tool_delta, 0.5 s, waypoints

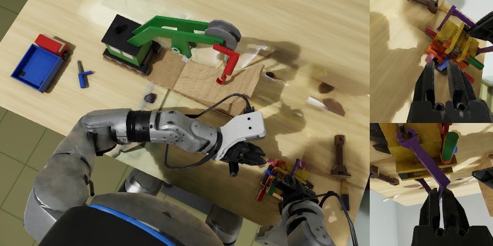R 216 606 13, 14 80 58, -87 -18 46, 5. L 166 629 59, 87 45 -20, 1 -42 -91, 15. Camera 712, 0 98 21, 100 0 0

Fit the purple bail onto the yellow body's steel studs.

R509491509500501500495 L500500500500500500501
